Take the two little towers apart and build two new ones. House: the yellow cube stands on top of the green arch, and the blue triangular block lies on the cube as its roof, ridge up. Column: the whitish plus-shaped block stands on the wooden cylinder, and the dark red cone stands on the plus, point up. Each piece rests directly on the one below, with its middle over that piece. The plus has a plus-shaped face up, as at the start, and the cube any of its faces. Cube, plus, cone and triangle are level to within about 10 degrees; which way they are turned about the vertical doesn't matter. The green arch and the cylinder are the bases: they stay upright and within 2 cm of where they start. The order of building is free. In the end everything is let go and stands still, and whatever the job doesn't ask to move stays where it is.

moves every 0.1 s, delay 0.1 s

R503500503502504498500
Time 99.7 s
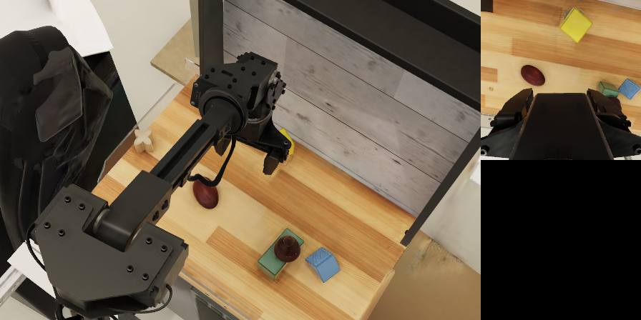C565 R502685338497599490409502541056

R505500506504508495500
R511500515510518489500
R516500520515526485500
R519500522516529483484
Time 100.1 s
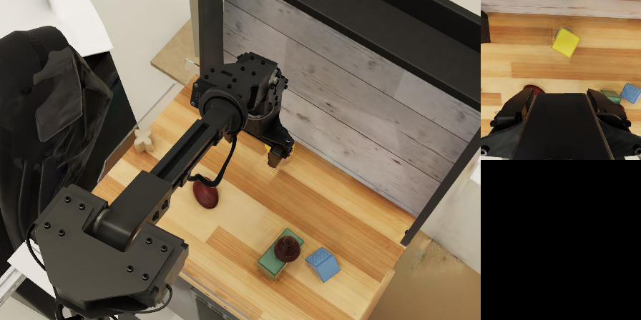C565 R504685342503600498416503554056

R520500523516530482484
R512515518512521486491
R505529514508513491500
R500532505502506496500
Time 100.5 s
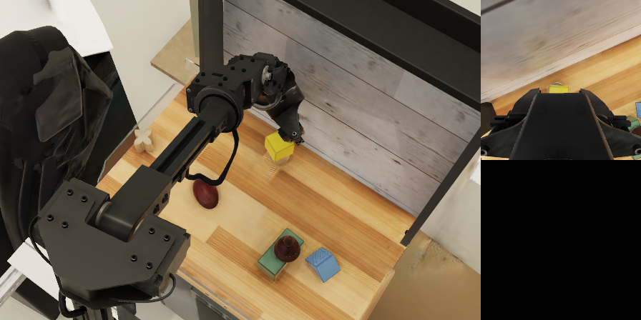C565 R514687352531594517451501587041

R496527501
R496514500
R497505499
R497501500
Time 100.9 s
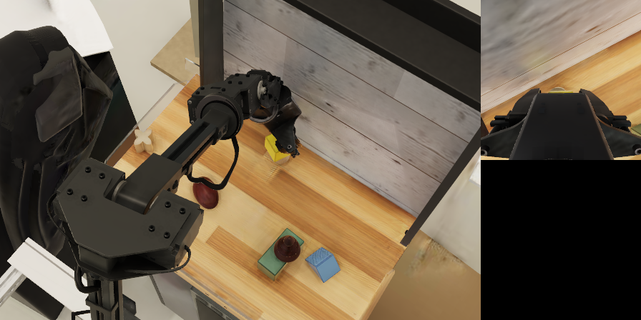C565 R514696353533593516455501589041

R497500500
R497500500
R497500501
R498500500
R498500500
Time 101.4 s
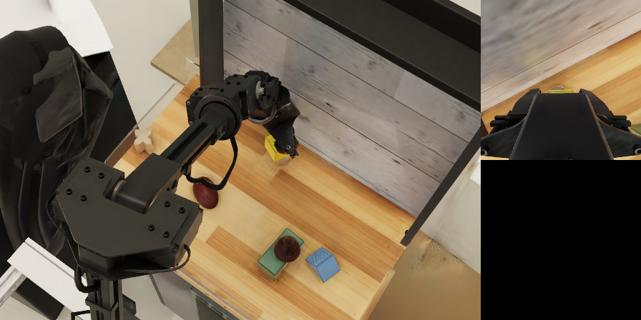C565 R514696352533593516454501589041

hold
hold
hold
R499506501
R499510501501501500500
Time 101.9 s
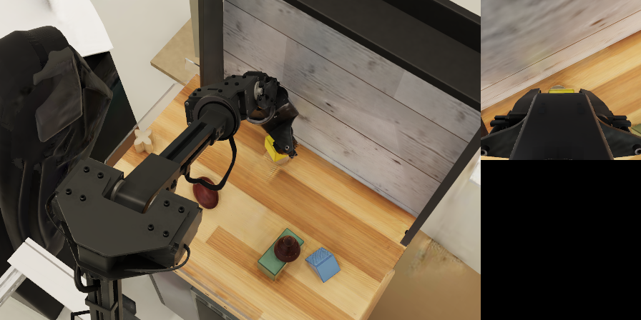C565 R514696352533593516454502589041

R499509500
R499510499
R500509499
R499510499
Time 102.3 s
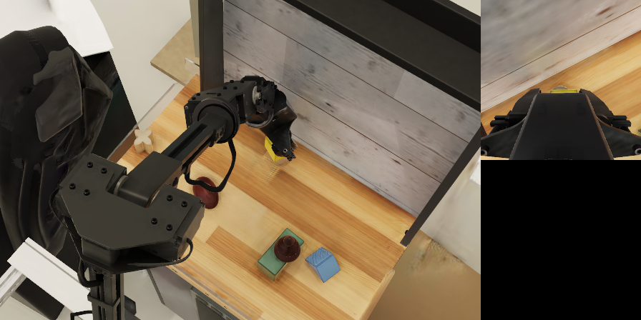C565 R513699353534592517455500589041

R500509500
R500509499
R500510499
R500506499499500501473
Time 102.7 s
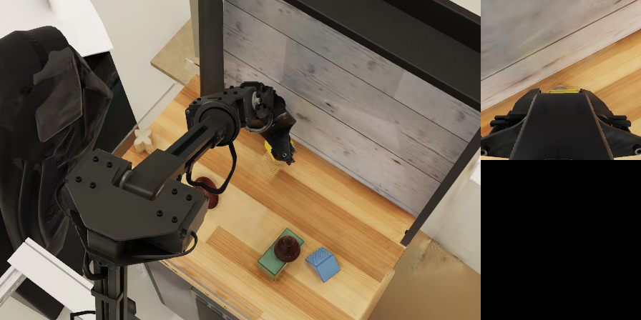C565 R513702353534592517455500589041

R500504499498500501473
R500502499499500500485
R500501499500500500486
R500501499499500501486
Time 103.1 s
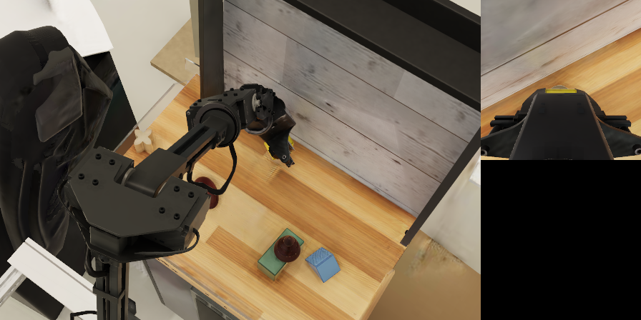C565 R513703353534593517455501589029

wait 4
R500494500
R500487500
R500485494500492500490
R499485490501484499490
R499487483502474499490
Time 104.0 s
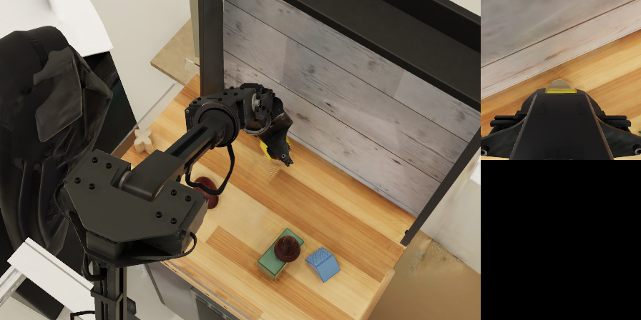C565 R512702352531594517446503584029

R498492476502465500490
R501497470502464500490
R502500469503464500490
R504510474502472500490
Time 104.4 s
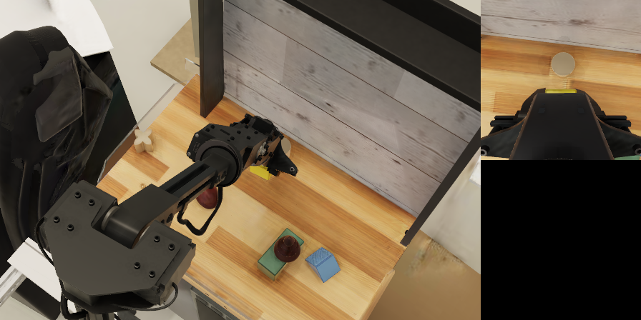C565 R508701344515594532409501540029

R506518478502479499490
R505522485500489499490
R505523490499499500490
R503516495
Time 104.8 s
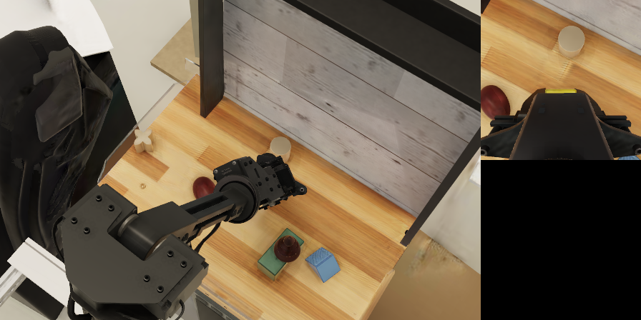C565 R509706338506593537401501513029

R502509495
R503503497
R503501498
R503500498
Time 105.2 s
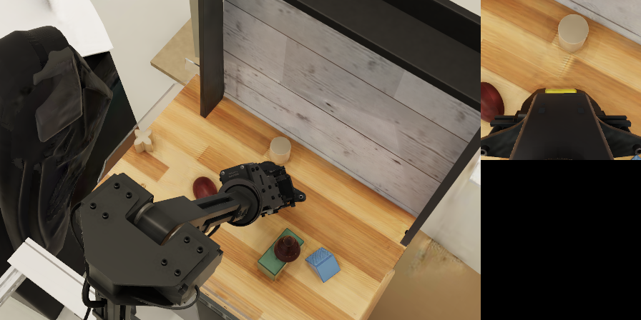C565 R509710337505593537401501513029

R504500497
R503500498500501499524
R503500497500501500524
R502500497500500500516
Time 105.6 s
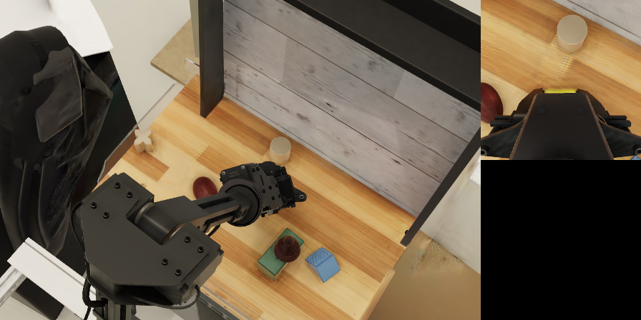C565 R510711337506593537401501513042

R502500499
hold
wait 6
R499491500
R499482500
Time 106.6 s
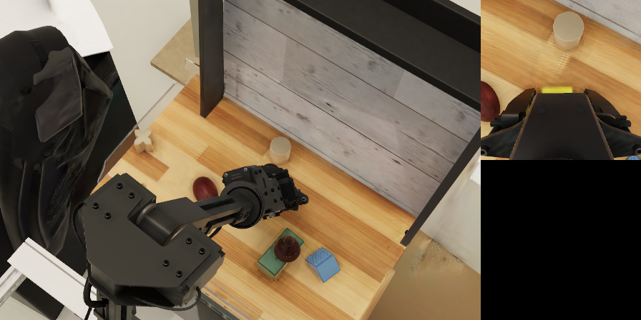C565 R510711336506593537401501513051

R496472503500497500500
R493464507501494499500
R476473517500483497500
R461484526500473496500
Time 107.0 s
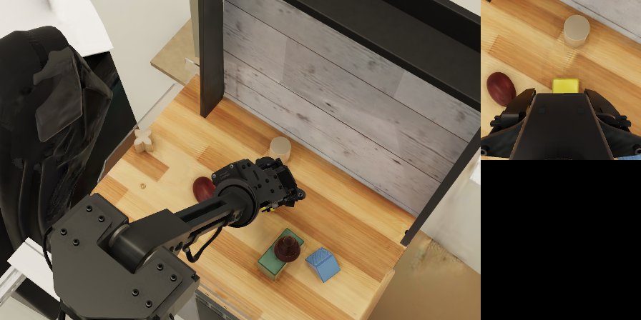C565 R508704335502594534401499510051

R441493533498463498500
R432495537497456498500
R430497538496455498500
R430498536496457498500
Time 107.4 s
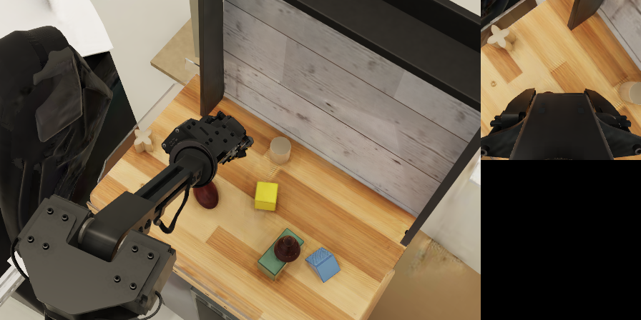C565 R488699347490595530407502462051

R443503527497466498500
R456507519498475498500
R476511510499486499500
R488514505500493499500
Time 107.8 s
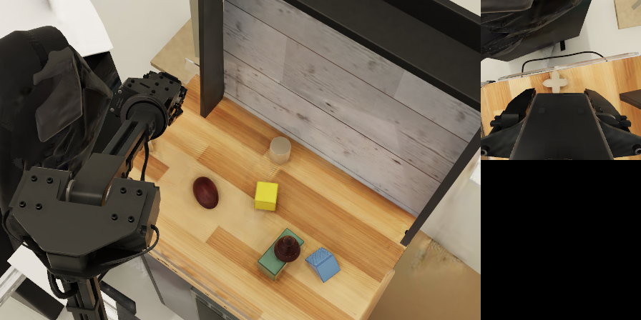C565 R469701356481596520430502429051

R495508502500497499500
R495502503
R495499503
R496499502
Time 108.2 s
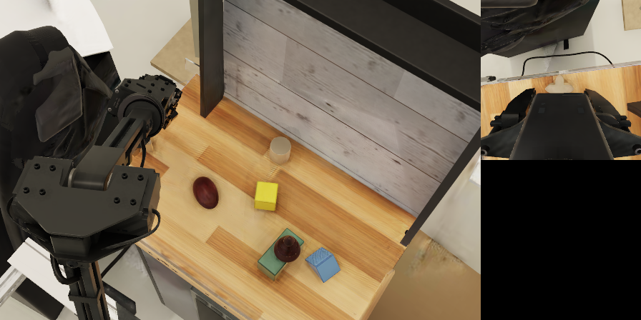C565 R468704357481597518432501426051

R496499502
R496498503
R496499502
R498499501
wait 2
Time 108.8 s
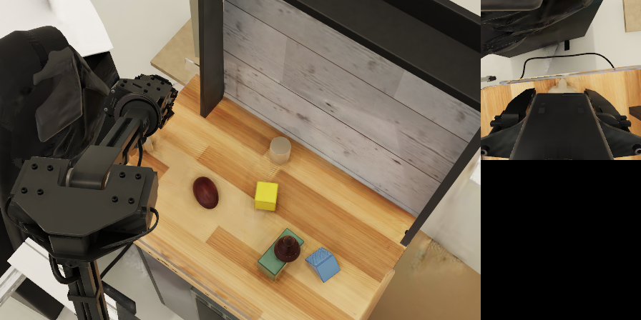C565 R467704357481597518433501425051

hold
R501506501
R501512501
R501510500
R500510497
R500509497
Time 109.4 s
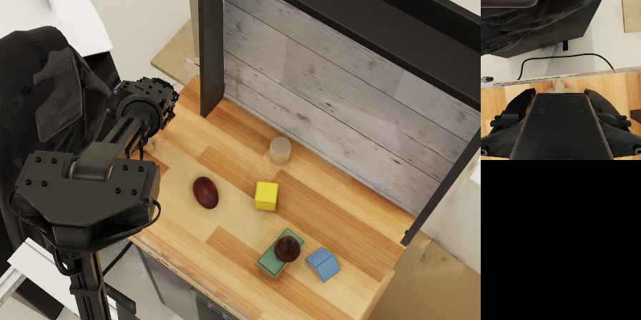C565 R467707358482596519433502425051

R500510496
R500510496498500501500
R500510495
R501510495
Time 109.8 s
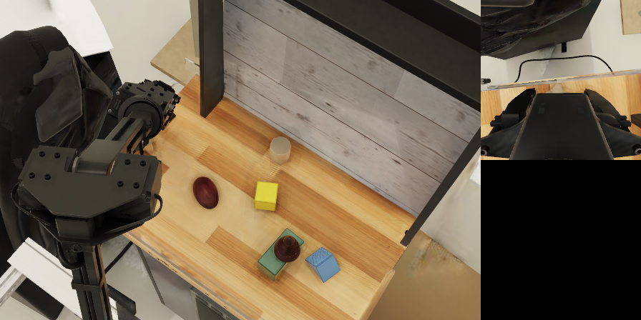C565 R467709358481596521434503425051

R500508495498501500500
R500506495497501500463
R501504495497501500463
R500503495498500500477
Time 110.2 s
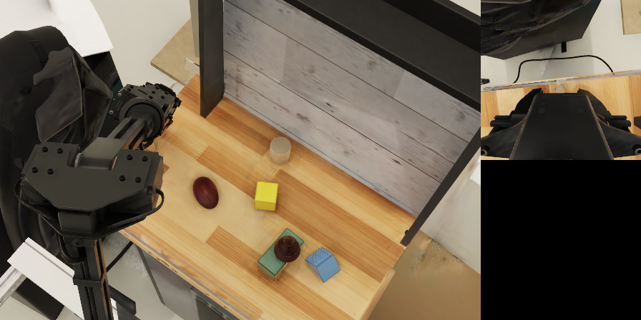C565 R467711358481596521434503425035

R500502496499500500482
R500502496498500500482
R501502496498500500482
R501502497
R500502497
R500501498
R500501498
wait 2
R501492499
R501483500500501500490
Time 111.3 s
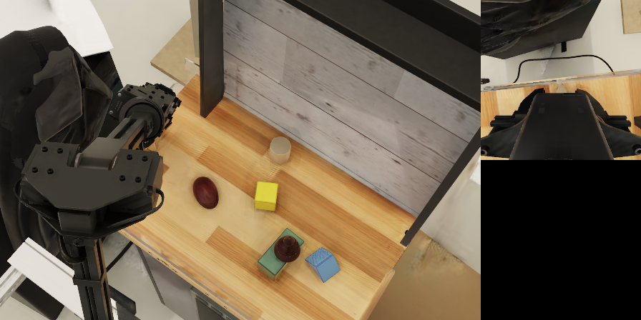C565 R467711358482596520434503425033

R509470501501509500490
R518461502503516500490
R530468504505526499490
R544481503504536499490
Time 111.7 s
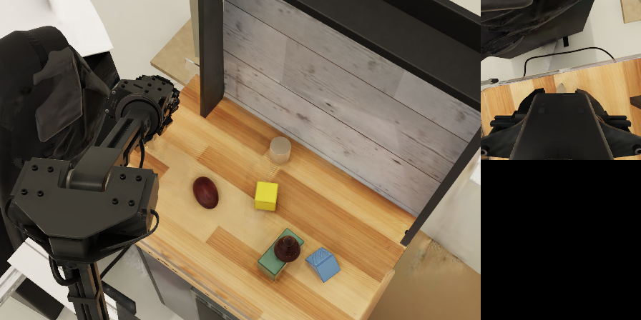C565 R470703356484597519424500435033

R551490500503540499490
R553493500503543499490
R554493500504543499490
R554493500504542498490
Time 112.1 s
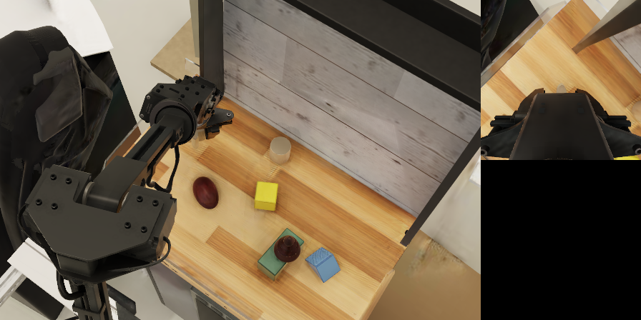C565 R487700355497597523401500487033

R554493499504542498490
R554492501504541498490
R546494502504534498490
R537496501503527499490
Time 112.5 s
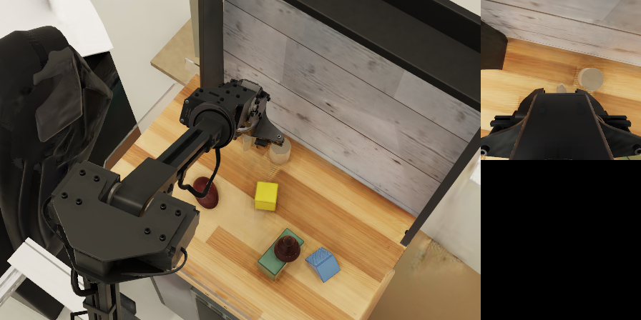C565 R505699353513597522410502544033

R523500501502516499490
R514503502502507499490
R508502503502503499490
R507499504503502499490
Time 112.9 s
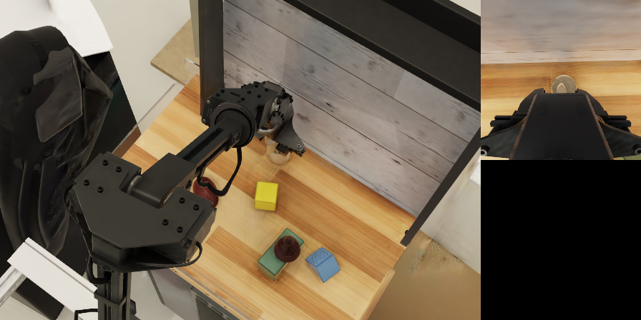C565 R512701352517597518420503560033

R506497505503501499490
R505495504503501499490
R506495504503502499490
R506495504503501499490
R506495504503501499490
R504496504
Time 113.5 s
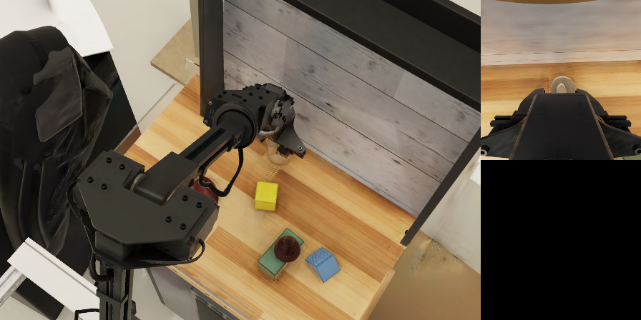C565 R512702352517597518421503561033

R503497503
R501498502
hold
hold
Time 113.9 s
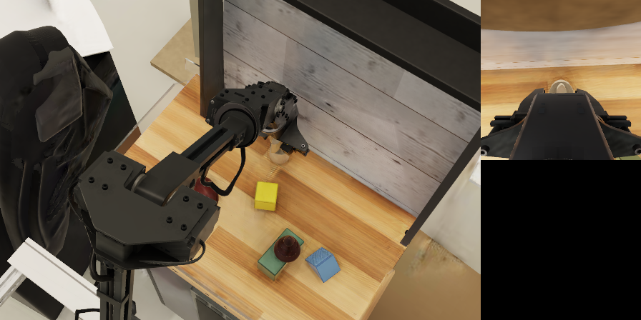C565 R513701353518596519421502561033

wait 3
R501502501
R502504500
R501506499499499500490
R500508498
R499506498498499501514
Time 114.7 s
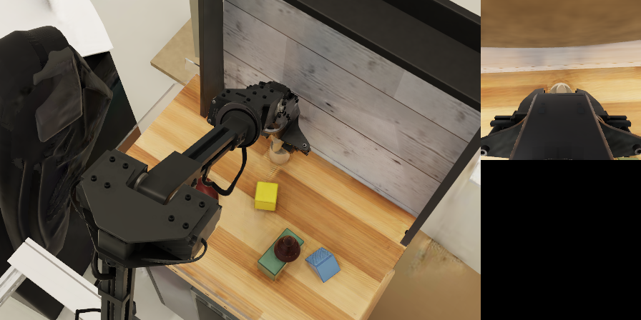C565 R514702353519596520421502561033

R499504498498499501513
R499503498499500501509
R499502498
R499502498
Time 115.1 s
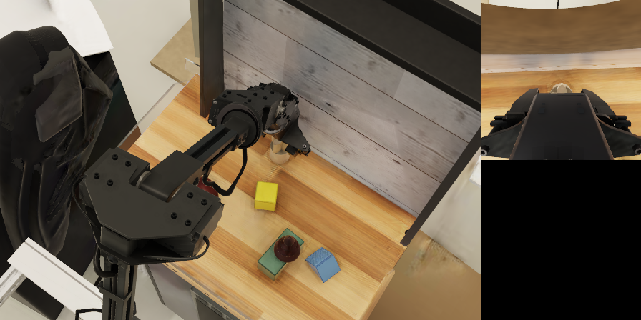C565 R514703354518596520421502561044

R500502498
R499502498
R499502499
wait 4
R500491499
R500482498
R500467488501496499500
R501455478503493498500
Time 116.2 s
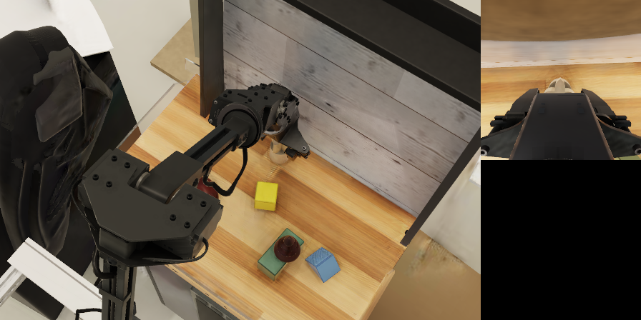C565 R513701352517597519420502559044

R503461460506489497508
R502477442506485498508
R504489434505486498500
R507492435507488497500
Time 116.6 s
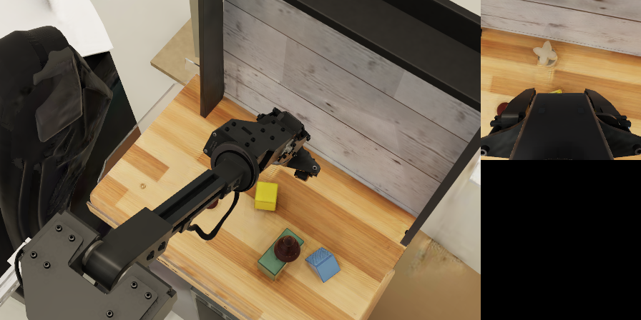C565 R513689336512595528408501539051

R506497448505492497500
R507500461504497498500
R503505479
R501509490
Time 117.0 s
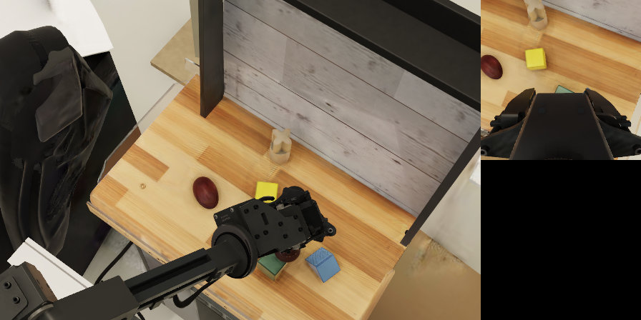C565 R516688318510593536403501525051

R500506496
R499502498
hold
hold
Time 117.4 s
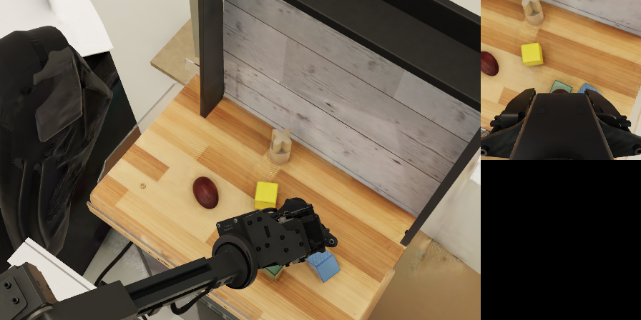C565 R516689317511592537403501526051

hold
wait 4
R499506499
R499512499499499500500
R497514499
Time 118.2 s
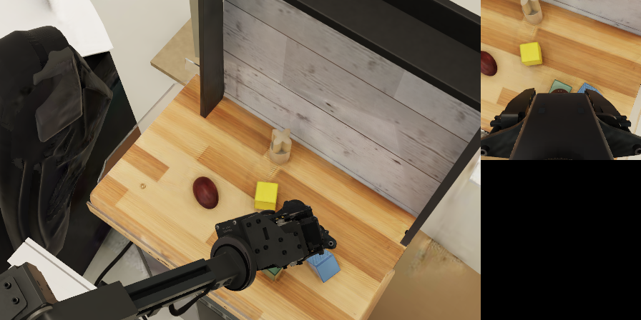C565 R516691317512592537403502526051

R498515499
R498512500
R498510500
R498509501
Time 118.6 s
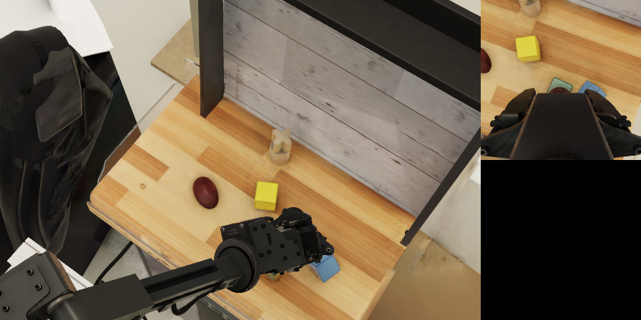C565 R516695316512592536403502526051

R498509501
R497509501
R497508500
R497505501499499501460
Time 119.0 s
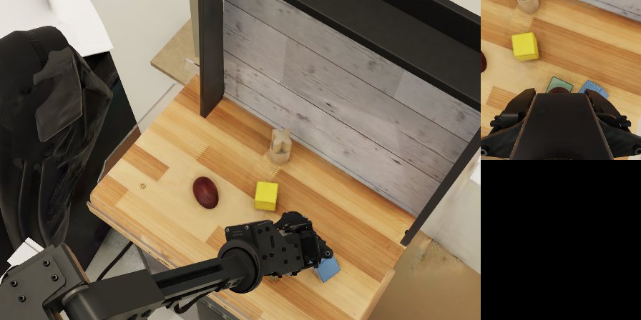C565 R516698316512592536404502527051

R498502501500499501460
R498501501500499500472
R499501500499499500490
R498501501499499500491
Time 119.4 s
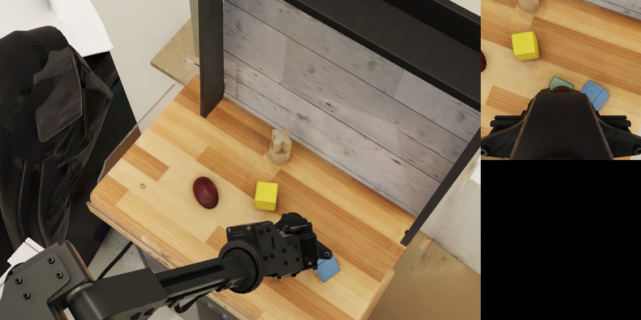C565 R516699316512592536404502527020

R498502501500499500491
hold
hold
hold
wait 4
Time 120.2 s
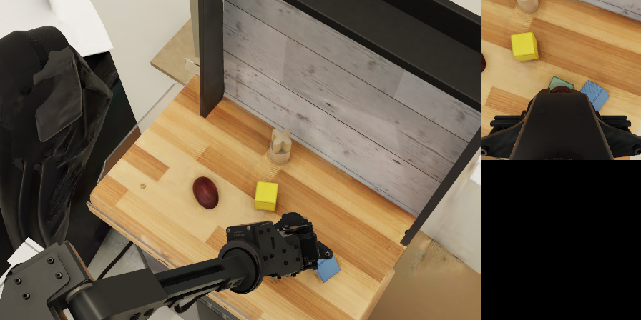C565 R516699316512592537404502527020

R500491500
R500482501
R500472513500502500490
R502463526502506498490
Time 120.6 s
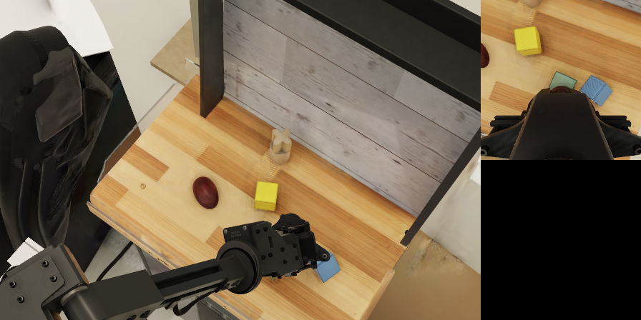C565 R515698315510594533404500529020

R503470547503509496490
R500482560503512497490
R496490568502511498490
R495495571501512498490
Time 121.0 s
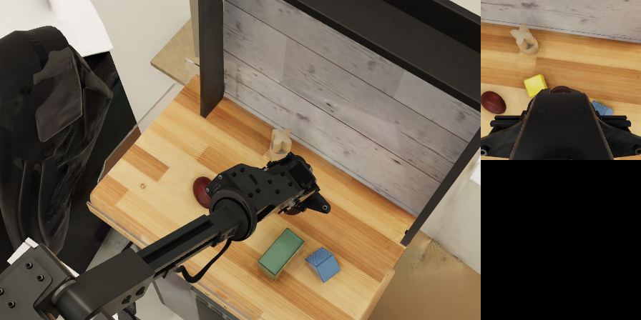C565 R516689331519593532413501549019

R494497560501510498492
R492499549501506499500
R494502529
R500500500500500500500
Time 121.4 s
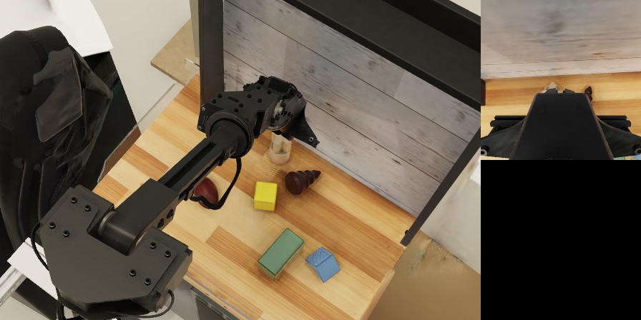C565 R515689352525592530421501562008

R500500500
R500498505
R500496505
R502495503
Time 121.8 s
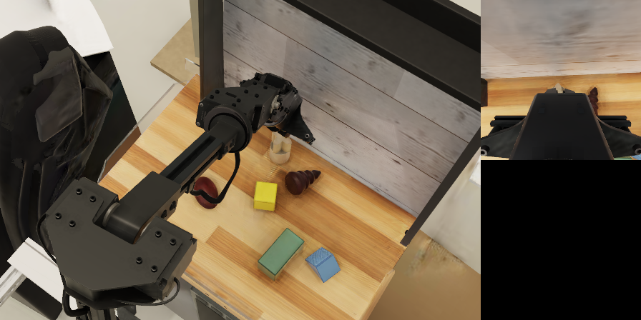C565 R514690352524593529421502561008

R502495497501503500500
R504495492500505500500
R508495483500511500500
R508499471499516502500
R510510471499515501537
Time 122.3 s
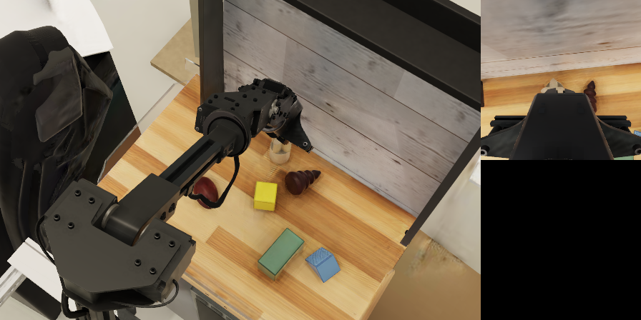C565 R515692349525593526427501568008

R510521477499512500537
R506524486500507500523
R504521494500503500505
R503511497
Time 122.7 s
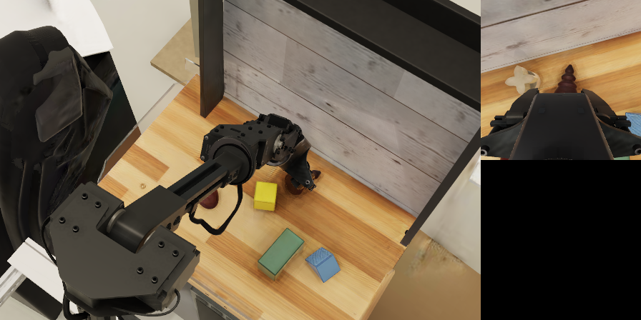C565 R517698342528593522436501577044

R503502498
R504497499
R503497500
R503497500
R504496500
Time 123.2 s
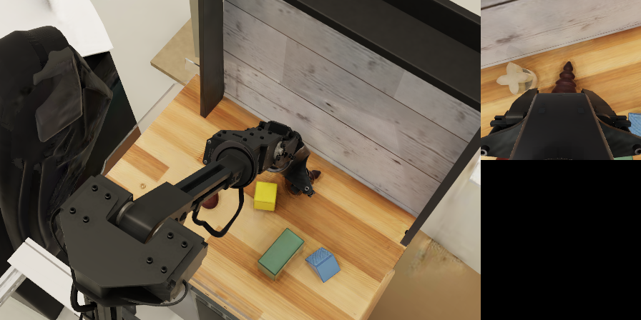C565 R517702341528594521437501577045

R503497500
R501498500
R501498500
hold
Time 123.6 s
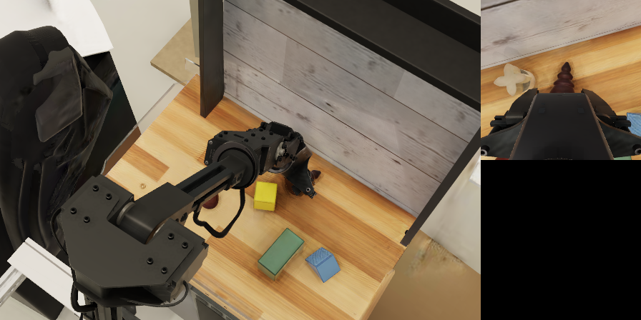C565 R518702341528594521437501578045

R500505500
R500512500500500501500
R500515500
R499517498
R498515497
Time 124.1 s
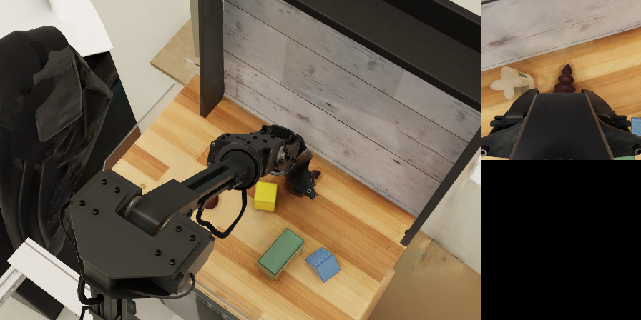C565 R518705341528593522437500578045

R498512498
R499510498
R498510499
R498510499
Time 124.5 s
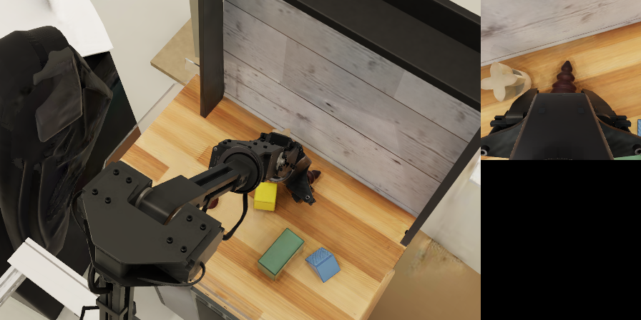C565 R518708341528593522438500578045

R499510498
R498507499
R498505499499500501477
R499502499499499500477
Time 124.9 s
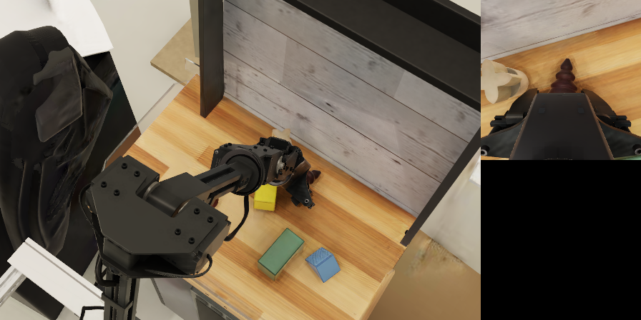C565 R518711341528594521438501578040

R499501499499499500487
R498502499499499501489
R499502499499500501489
R499502500500501500489
R499501500
